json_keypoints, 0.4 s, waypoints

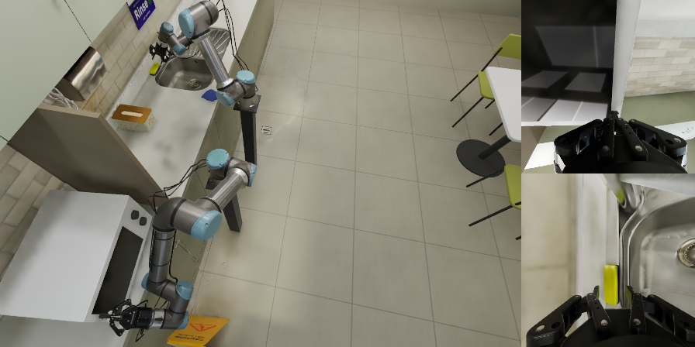R 714 -497 82, 53 1 -85, -85 -1 -53, 58. L 219 1056 213, 81 12 58, -15 99 0, 2. Camera -353 928 1293, 10 -47 -87, -98 -21 0
{"right": {"points": [650.8, -498.3, 183.7, 747.5, -496.7, 102.7, 681.2, -497.7, 61.2]}, "left": {"points": [122.3, 1041.3, 143.6, 217.4, 1066.7, 213.1, 220.6, 1044.9, 213.2]}}

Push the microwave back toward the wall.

{"right": {"points": [650.8, -498.2, 183.6, 747.5, -496.9, 102.5, 681.2, -497.7, 61.1]}, "left": {"points": [120.2, 1042.3, 131.2, 215.3, 1067.7, 200.7, 218.5, 1046.4, 200.8]}}
